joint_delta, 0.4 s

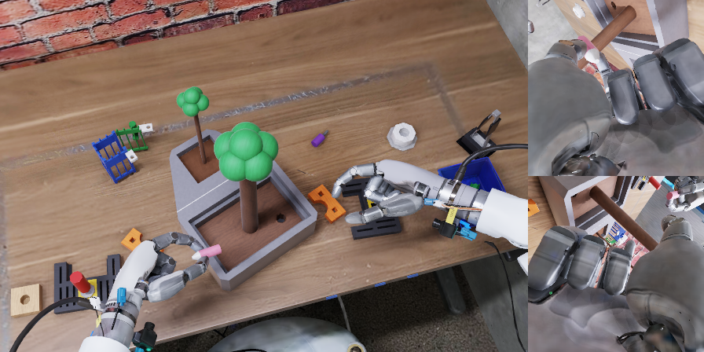R joints -92 -42 22 -126 20 4 37, 373 -162 227, -14 90 -41, -96 -2 29, 44, tips -62 -138 232, -58 -192 233, -26 -148 133, -5 -150 127, 11 -158 120. L joints 95 31 -7 -146 0 22 -18, 373 91 200, -1 -86 -51, 91 21 -37, 13, tips -68 157 214, -69 179 215, -34 149 119, -15 153 120, 4 157 115. Camera 37 86 1112, 44 -13 -89, -29 -96 0

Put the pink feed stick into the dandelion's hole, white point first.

R468555438440521465444503t500499500i500501500 L471399696640484278584487t500500500i500500500m500500500
